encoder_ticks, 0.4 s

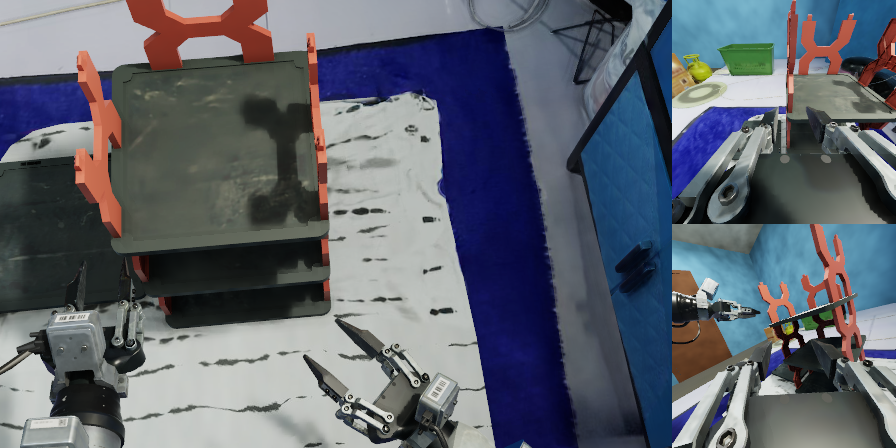R joints -87 73 -2 92 23 34 -21, 323 64 297, 73 67 15, 68 -67 -29, 57. L joints 71 -8 22 -131 -53 -25 -53, 407 282 381, 95 -3 -31, -2 -100 1, 39. Camera 109 79 1188, 37 -4 -93, -12 -99 0
1052,2875,2030,3098,2308,2429,1811,57,2858,1962,2299,554,1449,1766,1449,39

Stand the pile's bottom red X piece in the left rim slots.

1052,2875,2030,3098,2308,2429,1811,58,2873,1981,2309,539,1465,1746,1433,40
